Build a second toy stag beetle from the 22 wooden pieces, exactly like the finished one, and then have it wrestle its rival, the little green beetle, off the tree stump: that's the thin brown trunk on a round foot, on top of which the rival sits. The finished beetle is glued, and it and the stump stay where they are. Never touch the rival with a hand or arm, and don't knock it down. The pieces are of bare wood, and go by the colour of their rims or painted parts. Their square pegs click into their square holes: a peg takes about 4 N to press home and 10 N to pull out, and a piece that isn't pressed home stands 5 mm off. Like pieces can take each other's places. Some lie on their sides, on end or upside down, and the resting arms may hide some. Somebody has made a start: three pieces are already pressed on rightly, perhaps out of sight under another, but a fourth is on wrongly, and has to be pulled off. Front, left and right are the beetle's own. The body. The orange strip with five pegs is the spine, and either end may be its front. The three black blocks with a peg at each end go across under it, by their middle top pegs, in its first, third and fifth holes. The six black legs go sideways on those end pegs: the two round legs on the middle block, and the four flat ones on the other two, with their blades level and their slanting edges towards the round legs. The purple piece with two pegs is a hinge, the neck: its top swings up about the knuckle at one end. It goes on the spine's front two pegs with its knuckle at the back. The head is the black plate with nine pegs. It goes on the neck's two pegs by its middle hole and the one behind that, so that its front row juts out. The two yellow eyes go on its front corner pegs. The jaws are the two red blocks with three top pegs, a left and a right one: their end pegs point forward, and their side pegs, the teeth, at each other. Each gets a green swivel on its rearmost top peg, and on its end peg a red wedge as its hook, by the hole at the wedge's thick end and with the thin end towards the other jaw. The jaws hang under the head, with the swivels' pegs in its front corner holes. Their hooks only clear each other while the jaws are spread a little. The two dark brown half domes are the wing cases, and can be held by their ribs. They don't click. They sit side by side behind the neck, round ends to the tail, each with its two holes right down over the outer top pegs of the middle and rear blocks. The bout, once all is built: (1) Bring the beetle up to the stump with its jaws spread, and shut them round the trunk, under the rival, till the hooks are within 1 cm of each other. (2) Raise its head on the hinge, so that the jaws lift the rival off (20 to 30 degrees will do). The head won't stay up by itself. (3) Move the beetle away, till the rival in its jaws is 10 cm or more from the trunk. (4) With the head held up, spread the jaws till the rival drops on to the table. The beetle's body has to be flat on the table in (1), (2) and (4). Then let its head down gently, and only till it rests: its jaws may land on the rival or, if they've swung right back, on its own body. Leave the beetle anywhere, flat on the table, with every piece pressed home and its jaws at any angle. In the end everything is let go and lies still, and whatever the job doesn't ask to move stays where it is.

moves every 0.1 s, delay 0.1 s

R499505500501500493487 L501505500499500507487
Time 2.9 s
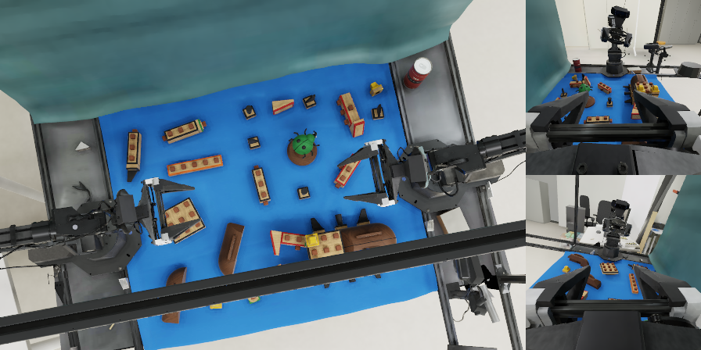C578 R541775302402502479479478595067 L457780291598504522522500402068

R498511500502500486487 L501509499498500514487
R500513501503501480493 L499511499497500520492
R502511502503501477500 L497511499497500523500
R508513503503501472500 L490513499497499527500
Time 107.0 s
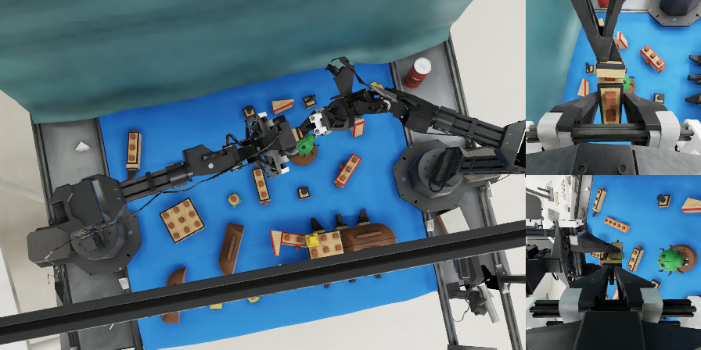C578 R519780335425565489556571543005 L510794333558571540538521410031

R494500501499498494495 L509496493
R495501501499498494495 L508495494
R495500501500498494495 L508496493
R495504501500499495495 L508496493
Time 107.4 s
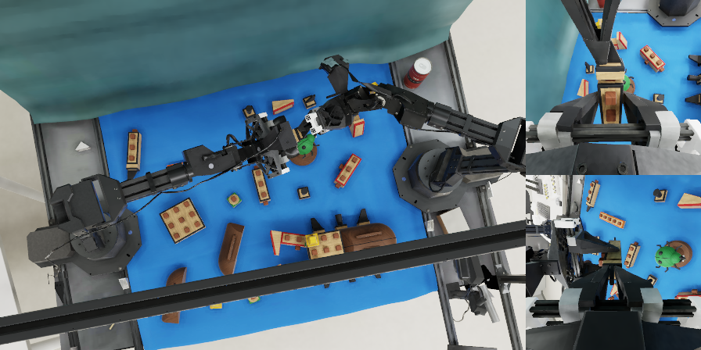C578 R519781335430571487560567543005 L510794333558571540538520410031

R496505500 L507496494
R496507499 L507495494
R496509497499499499495 L507495493
R496511498 L507495494
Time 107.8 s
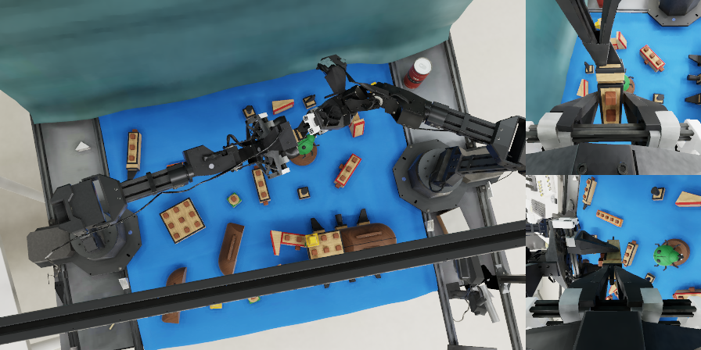C578 R518781335432572487562566543005 L510794333558571540538520410031

R495512496 L507494495
R495514496 L507495494
R495515495 L508493495501502498490
R495517494499498498495 L508493494501502498490
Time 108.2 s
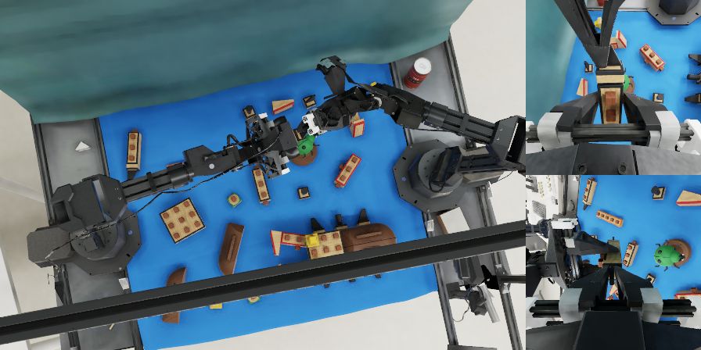C578 R518782335432572487562566542005 L510795333557572540538520410031

R495516494499497498495 L508494494501502497490
R495516494499497498495 L509490495501502496490
R494518495499497498495 L509490495501502496490
R494518495499496498495 L508490496502502496490
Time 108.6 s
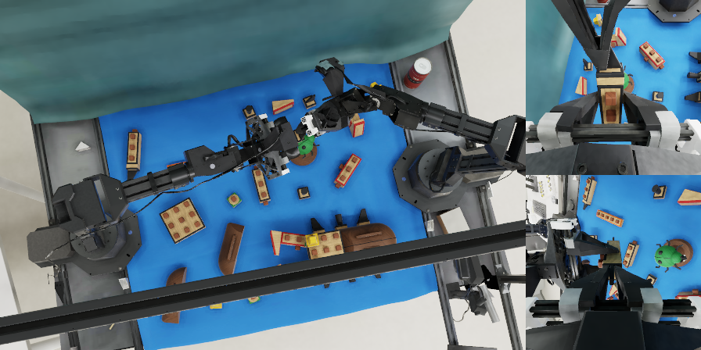C578 R517784335431571486561567542005 L510796333556573539538520409031

R500500500500500500495 L509487496502502496490
R500500500 L510486496502502495490
L510486496502502495490
R499503500 L508488497502502496490
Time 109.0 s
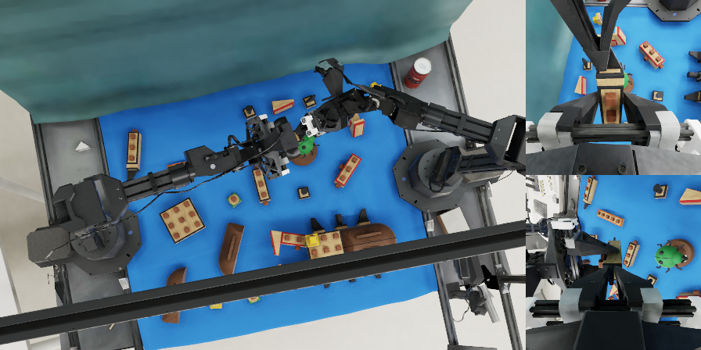C578 R517784335431571486561567542005 L510796333556573539538520409031

R499503500 L509487496502502496490
R499502500 L508487497502502496490
R500500500 L508488496502502496490
R500498499 L509488496502502496490
R501498499 L508488497502502496490
R500496499502500500495 L508489497502502496490
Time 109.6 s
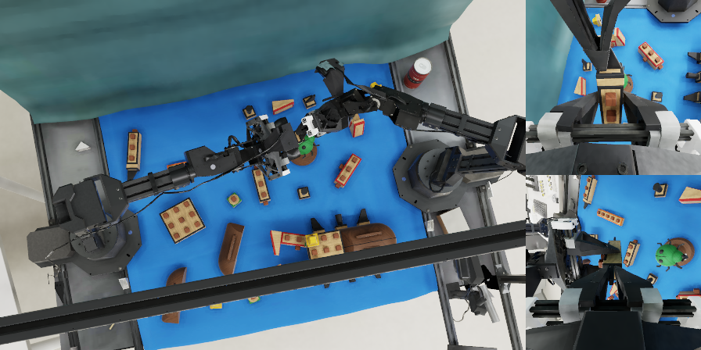C578 R517784334431571485561568542005 L510796332557573539537519409031

R501496500 L506489498502502497490
R501495500 L506490498502501497490
R501495501 L505489499502501497490
R501495501 L504491499502501498490
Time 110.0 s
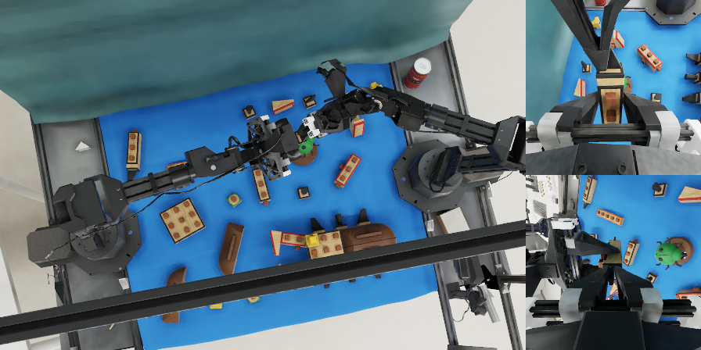C578 R518783334431571486561567542005 L511795332558572539537520409031

R501494500 L503492500
R501492500502500501495 L503492500
R501491501 L502493501
R502491501 L502494500
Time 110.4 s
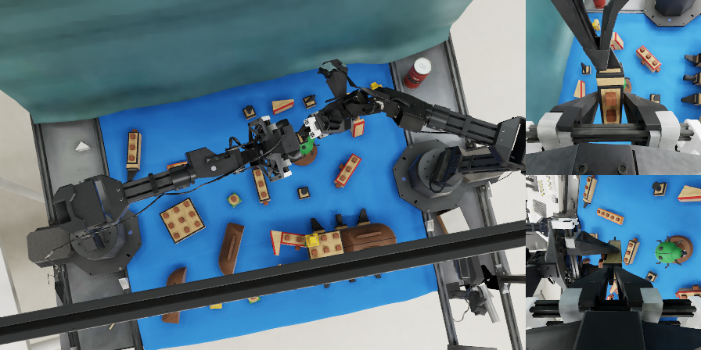C578 R519782333431572486562567542005 L512794331558571539537520409031

R502490502 L501494503
R504489502 L500496502
R504486502 L500496502
R500500500500500500495 L499497501
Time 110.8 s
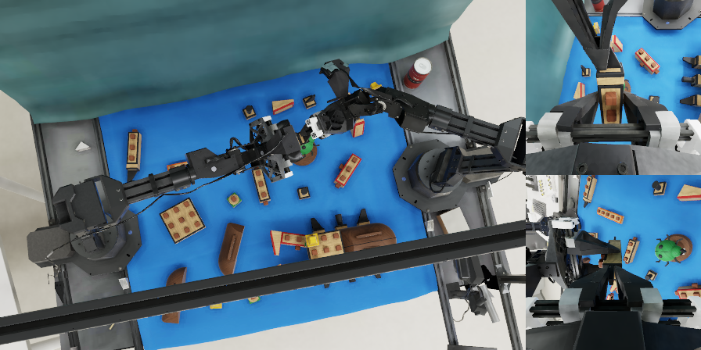C578 R520781332432572486562567542005 L513793331560570539536520409031

R500500500 L498499503
L498500503
R501502501 L498499504
L497500503
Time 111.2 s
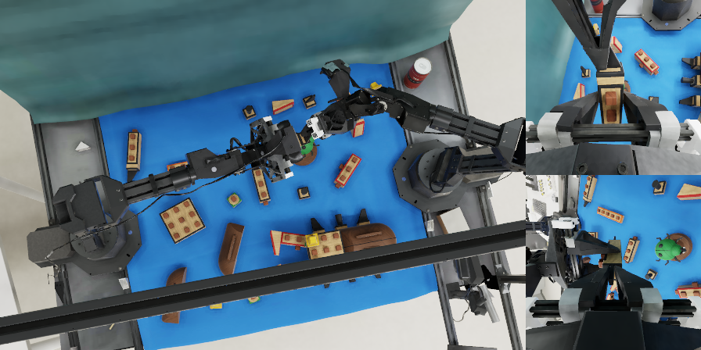C578 R520781332432572486562567542005 L513793331560570539536520409031

L499502502
L500504501
L501503501
L500503502
R500500501500500499525 L500502501
R501502502500500499525 L500502503
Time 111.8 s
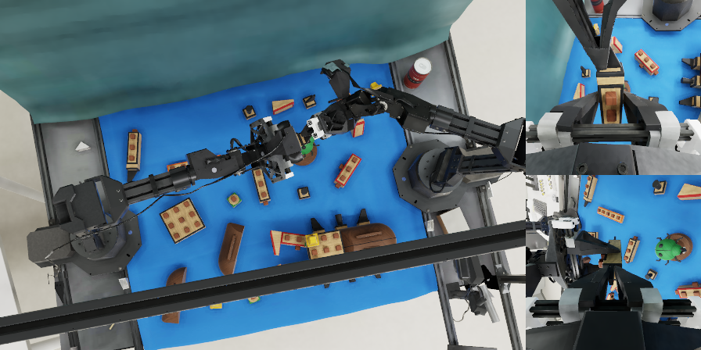C578 R520781332432572486562567542008 L513793330560570539536520409031

R500500502500500500518 L500503502
L500502502
L500503502
L500504501
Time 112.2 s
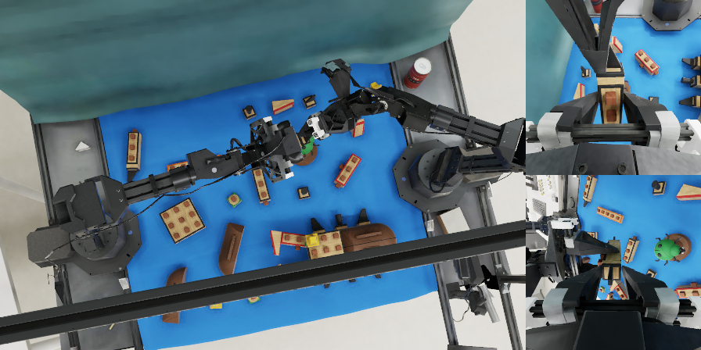C578 R520781332432572486562567542028 L513793330560570539536520409031

R499502500 L500502502
L499502503
L500502502
L500502501
L500503502
L500502502
L500504502
L500502502
L500503502
R505491501 L490507512501500506490
R511481503 L480512524502500511490
R520469505 L466523537502499517490
R525460506502500502500 L457529546501499519490
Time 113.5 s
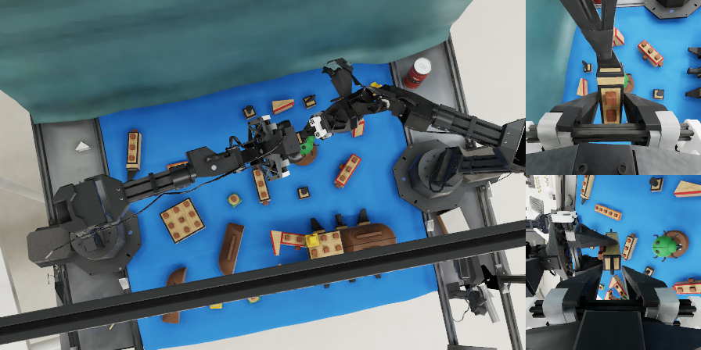C578 R523779333433573485563566542028 L509796333554574539532525409031

R534465506508497495500 L448535547500500522490
R539474504514493487500 L441542546498500524490
R549487508520491479500 L435546540496502525490
R556495513523492475500 L432546535494503525490
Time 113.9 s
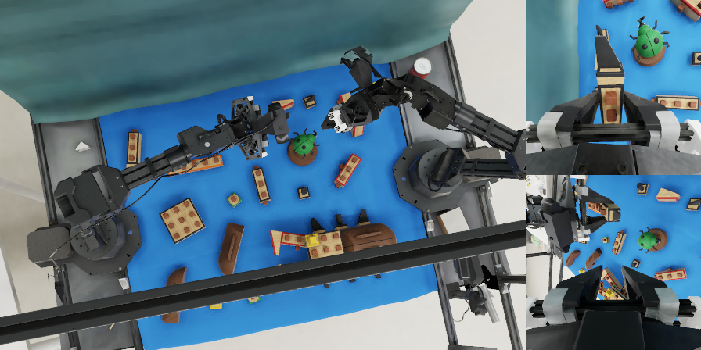C578 R535771335442581490567554551028 L492807348534586539522533408031

R552507514521495477500 L428544529491504524490
R546517515518497480500 L426544523488505523490
R531526512512498487500 L424541517485505521490
R521534508508499490500 L423541511483506520490
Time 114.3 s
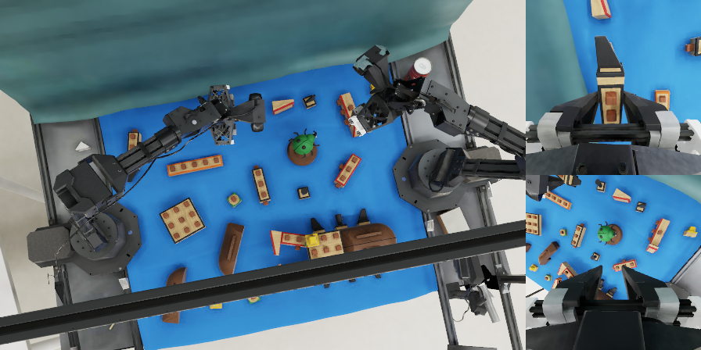C578 R552774340464593508574523563028 L468820357511595528506527404031

R512533503504499495500 L428536504482506517490
R506528501502499498500 L433534499482505514490
R503518501 L449533495485504510490
R502510501 L462534494488503506490
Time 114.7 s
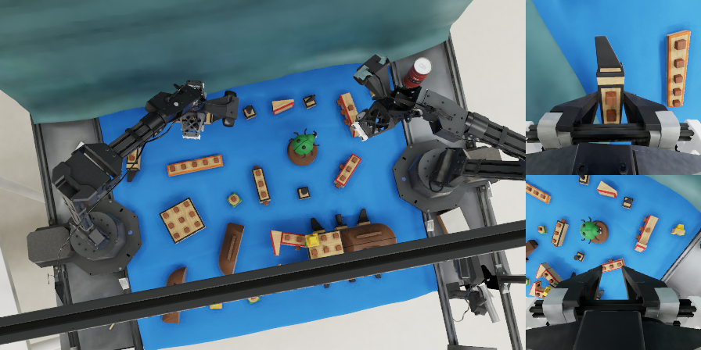C578 R556783341469594512575516564028 L446831360494599509493509401031

R502504500 L478535494492501504490
R501503501 L489533496495499502490
R501503501 L494522497
R501503500 L495513497
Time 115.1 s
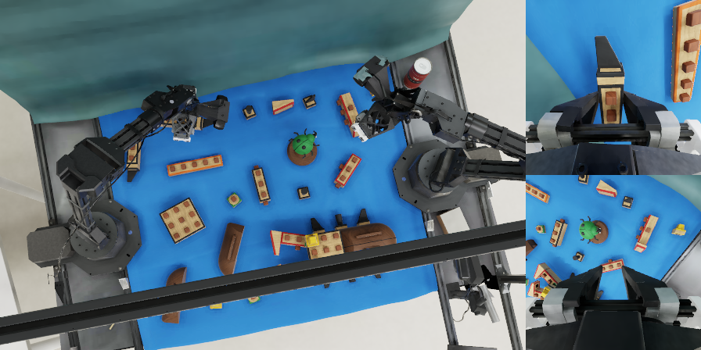C578 R556784341469594512575516564028 L439840359490599502491501400031

R502503500 L495507497
R501502500 L496506497
R501503501 L496503499
R501502500 L497502500
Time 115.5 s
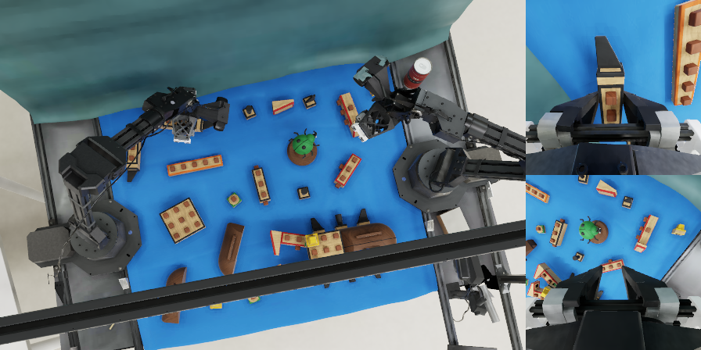C578 R556784341469594512575516564028 L439842358490599501491500400031

R501502501 L497501500
R501502500 L497502500
R501503500 L497501501
R501503501 L497502499
R501503500 L498501500
R501502500 L498502500
R501503500 L497501500
R501502500
R501503500 L498501500
R501502500 L498501500
R501503501 L498501500
R501502500 L497501500
R501502501 L497501500
R501503501 L497501501
R501503500 L498501501
R501503500
R501502500
R501502501
R502503500
R501502500 L497504499499500499490
R501503501 L497505499499501498490
R501502500 L497505498
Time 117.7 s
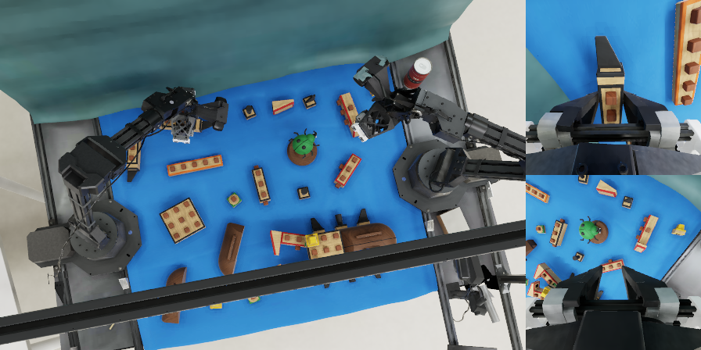C578 R556784341469594512575516564028 L438843358490600500491499400031

R501502501 L497506498498500499490
R501502501 L498507497497500498490
R501502500 L498506497
R501502501 L499505498
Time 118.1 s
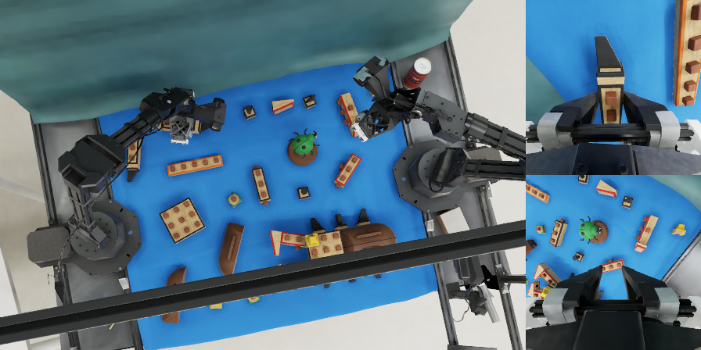C578 R556784341469594512575516564028 L437845357492600498491497400031

R501503501 L501506498
R501503500 L501507498
L500507498
R501502500 L501506499
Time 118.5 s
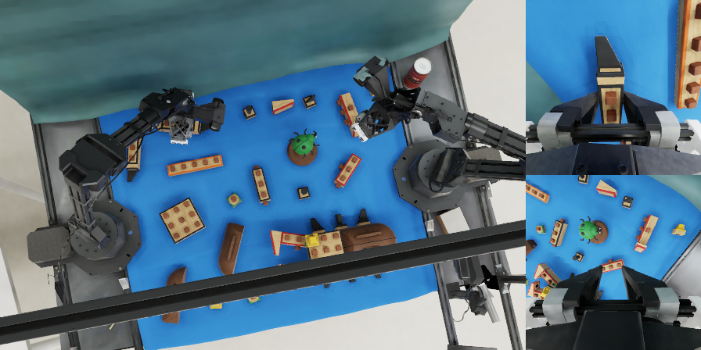C578 R556784341469594512575516564028 L437847358493600497492497400031

R501503501 L501506498
R501502500 L500507498
R501502500 L501507498
R501502500 L500500500
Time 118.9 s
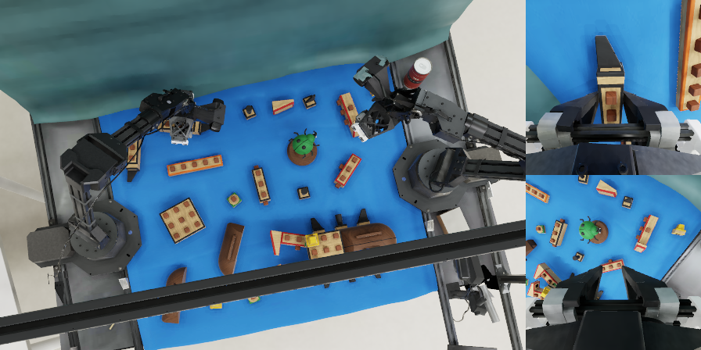C578 R556784341469594512575516564028 L437848358493600497492497400031

R501502500 L500500500
R501503500 L500500499
R502502501 L500498499
R501502500 L500498500
R501502501 L501498499
R501502501 L500498500500500500525
R501503501 L501498499500500500525
R501502500 L501498500500500500521
R501502500
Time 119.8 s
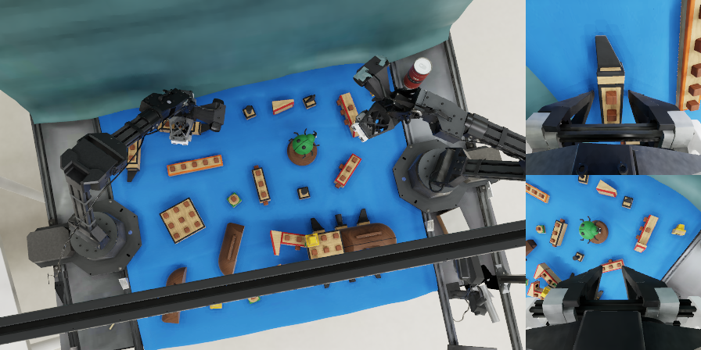C578 R556784341469594512575516564028 L437848357493600497492496400053

R501502501 L501498500
R501502500 L501498501
R501502501 L501498501
R501503501 L502498502
L501498501
R501503500 L501498501
R501502501 L501498501
R501503500 L501498501
R501502501 L501498502
R501502501 L501498501
R501502500 L501498501
R501502500 L502487502
R501502501 L503476502
R501503501 L501462503502497499500
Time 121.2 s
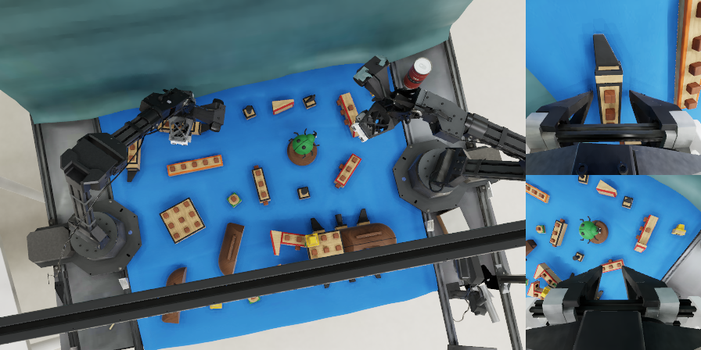C578 R556784341469594512575516564028 L437847357492600495492495400054

R501502500 L500453503503494498500
R501503500 L487461499503481498500
R501503500 L476472498504469498500
R501502500 L465480495504461499500
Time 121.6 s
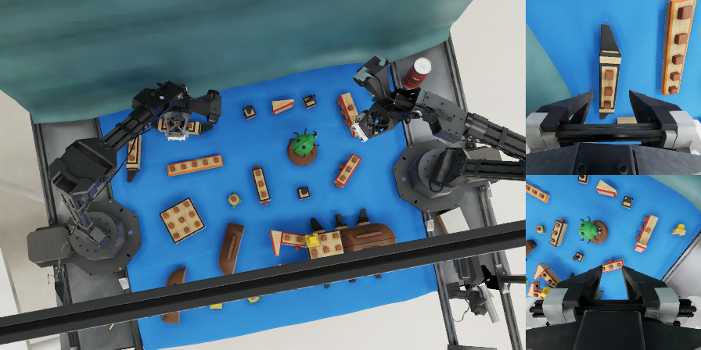C578 R556784341469594512575516564028 L434835357493600496506496400054

R501502500 L462486491503458499500
R501502500 L463489488503457499500
R501503501 L463492485503457499500
R502503500 L465494484503458499500
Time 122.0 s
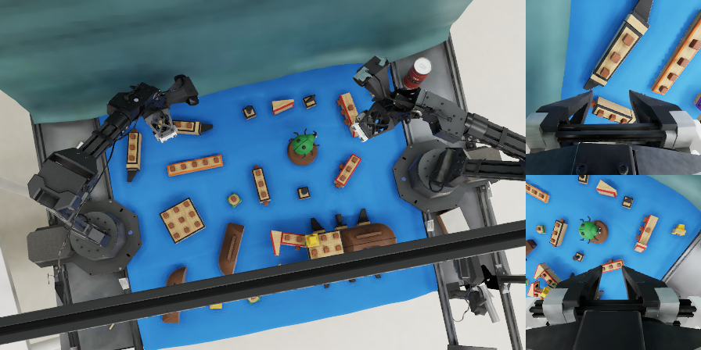C578 R556784341469594512575516564028 L421831353495600496556500417054

R501503500 L466496483503458499500
R501503500 L468498482503459499500
R501503501 L470501480502460499500
R501502501 L474503481501464499500
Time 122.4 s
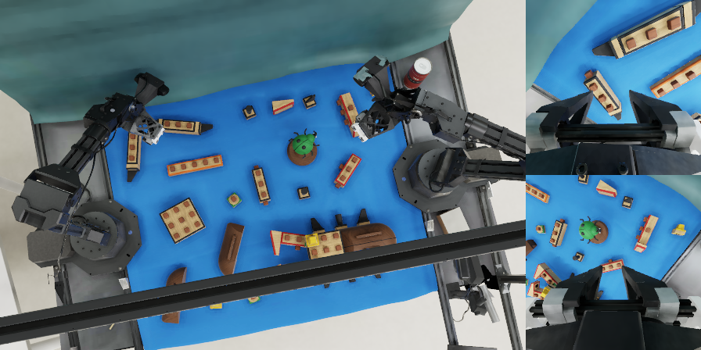C578 R556784341469594512575516564028 L410830346497600498590501457054

R501502501 L477505482501467499500
R501503500 L483512486501474499500
R501503501 L488517490501481500500
R501502501 L494522494500490500500
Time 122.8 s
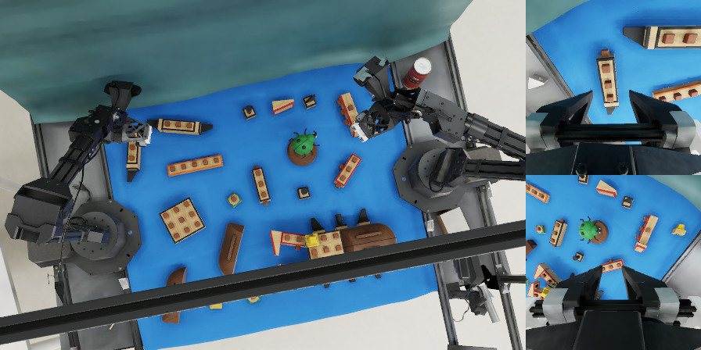C578 R556784341469594512575516564028 L402832341499600499600501494054

R500502500 L498524497500496500500
R500502501 L500518498
R501502500 L500511497
R501502501 L499506498
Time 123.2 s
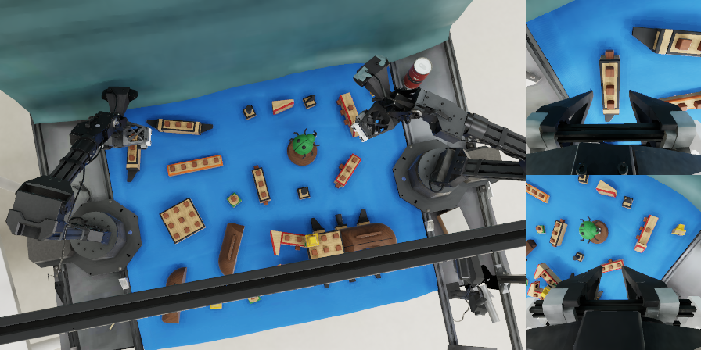C578 R556784341469594512575516564028 L402837340500600500600500500054

R501503500 L500505498
R501503500 L499505497
R501502500 L500504498
R501502501 L499504498
R501502501 L500504498
R501502500 L499504498
R501503501 L499504498
R501503500 L500504498
R501503500 L499504498
R501502501 L500504498
R501502501 L500504498
R501502501 L500504498
R501503500 L500504498
R501502500 L500504497
R501503500 L500505497
R501503500 L500503499
R501503501 L500503499
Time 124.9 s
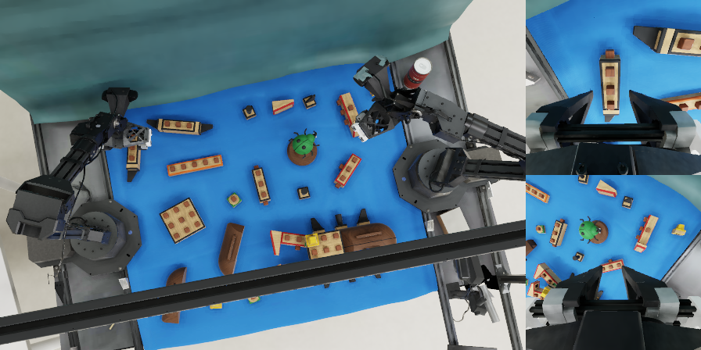C578 R556784341469594512575516564028 L402838340500600499600500500054

R502503500 L500502499
R501502501 L500502499
R500502500 L500502498
R501502501 L500502498
R501503501 L500502499
R501502501 L498504498
R501502500 L496506497498500501500
R501503500 L497509497
R501502501 L498510498
R501502501 L499509498
R501503500 L499509499
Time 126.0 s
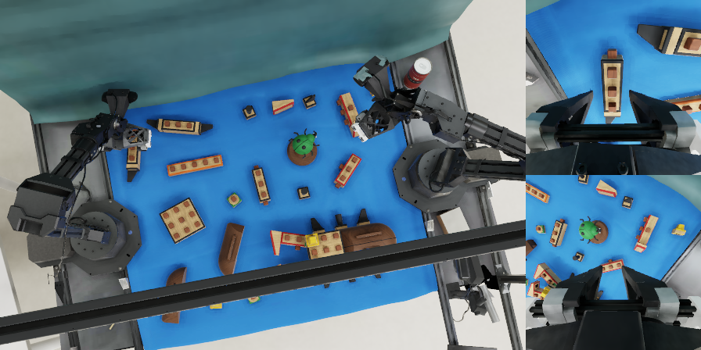C578 R556784341469594512575516564028 L401840339499600498600501501054

R501502501 L500510499
R501503500 L499509499
R501502500 L500509498
L500509498
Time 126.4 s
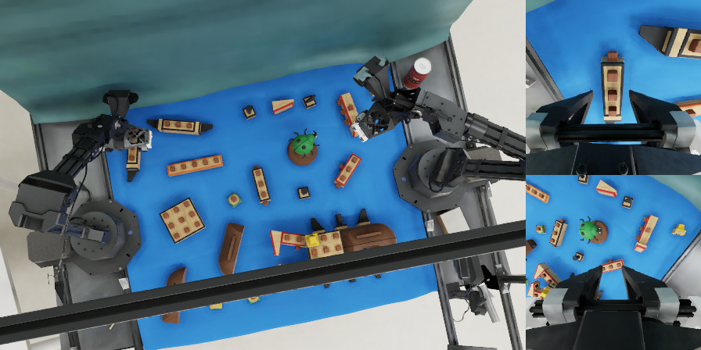C578 R556784341469594512575516564028 L401842340499600498600501501054

R501503501 L500508499
R501502500 L500509499
R501503500 L500510498
R501502501 L500509498
